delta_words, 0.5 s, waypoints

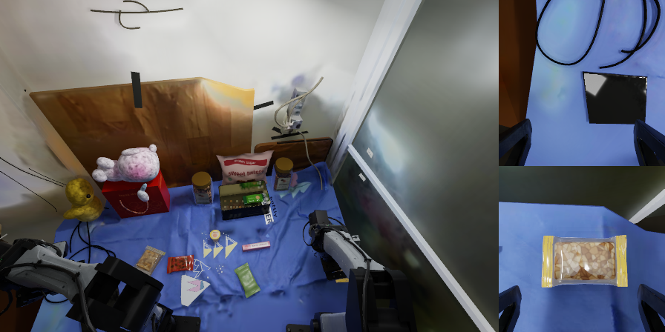R 331 803 290, 52 85 4, 7 0 -100, 98. L -492 701 174, -25 97 6, 88 20 43, 89. Camera 864, 3 74 67, 100 -3 0

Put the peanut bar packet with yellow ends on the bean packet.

R right 22 down 29 near 5 cw 1 L right 0 tipaway 0 open 1
